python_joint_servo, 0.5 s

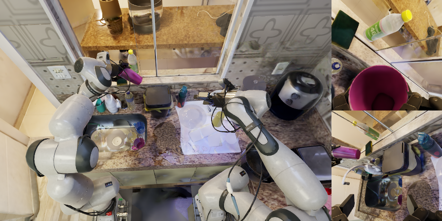R joints 27 -52 -32 -152 28 136 -9, 433 -242 640, 47 67 -57, 6 -67 -74, 89. L joints 19 -2 -25 -114 -42 145 -14, 680 174 628, 56 -43 -71, 35 -65 67, 77. Camera -153 -37 1456, 54 -2 -84, -6 -100 -1
right.servo_j([0.469, -0.909, -0.564, -2.661, 0.487, 2.369, -0.151])
right.gripper.move(0.089)
left.servo_j([0.328, -0.034, -0.430, -1.998, -0.733, 2.536, -0.236])
left.gripper.move(0.077)

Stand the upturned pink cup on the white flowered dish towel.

right.servo_j([0.668, -0.882, -0.706, -2.620, 0.675, 2.450, -0.248])
left.servo_j([0.297, -0.117, -0.418, -2.090, -1.149, 2.432, -0.032])
left.gripper.move(0.037)
